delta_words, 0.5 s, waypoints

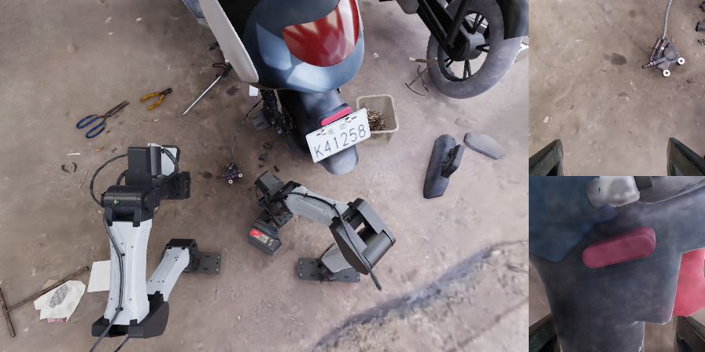R 21 918 320, -17 98 13, 65 21 -73, 69. L -247 664 325, 2 82 57, 100 0 -3, 66. Camera 951, -1 89 45, 100 1 0

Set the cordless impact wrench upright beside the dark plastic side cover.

R left 4 down 9 away 7 tipaway 1 tipleft 1 close 40
